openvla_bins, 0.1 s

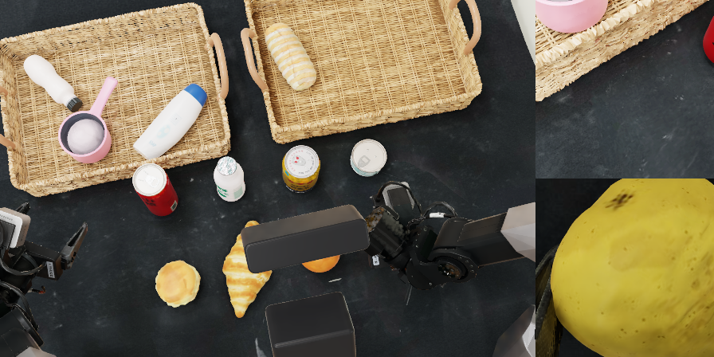R 205 99 1126, -9 -15 98, 98 -18 6, 70. L -322 64 995, 30 -66 69, 94 31 -12, 93. Camera 1142, 0 -28 -96

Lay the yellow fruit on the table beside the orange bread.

128 128 128 128 128 128 98 128 128 128 128 128 128 255
